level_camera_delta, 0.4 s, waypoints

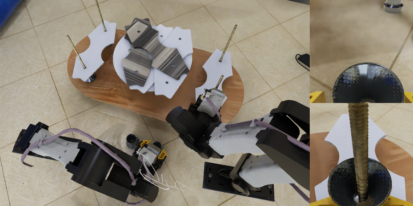R 176 656 310, 40 32 86, 90 2 -43, 20. L -6 838 191, 51 31 80, 84 1 -54, 57. Camera 875, -1 91 41, 100 1 0

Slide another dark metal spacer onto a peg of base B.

R502510495497498499495 L492505505502499503499
